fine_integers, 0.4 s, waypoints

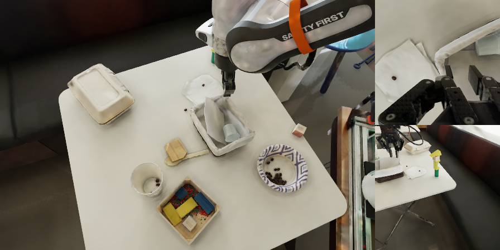R 530 -145 148, -9 5 -99, -29 95 8, 28. Camera 518 292 755, 14 -43 -89, -96 -28 -1
52984,-14504,14846,4536,-30206,-975,2813

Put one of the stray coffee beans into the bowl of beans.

62151,-24204,6902,-2140,-31220,746,2324
